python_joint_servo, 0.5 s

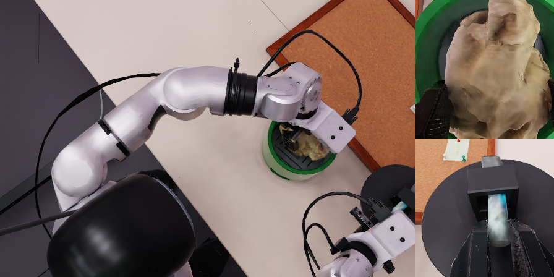R joints -35 -55 -4 -21 91 60 -46, 364 -203 164, 88 4 -47, 5 -100 0, 13. L joints -101 21 -75 42 -32 52 -67, 351 -8 113, 3 -32 -95, -98 -17 3, 56. Camera 97 -49 931, 13 17 -98, 79 -61 0
right.servo_j([-0.616, -0.957, -0.061, -0.375, 1.596, 1.047, -0.794])
right.gripper.move(0.013)
left.servo_j([-1.759, 0.369, -1.306, 0.739, -0.567, 0.904, -1.167])
left.gripper.move(0.056)

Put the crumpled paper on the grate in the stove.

right.gripper.move(0.000)
left.servo_j([-1.722, 0.244, -1.354, 0.887, -0.520, 0.847, -1.150])
left.gripper.move(0.015)
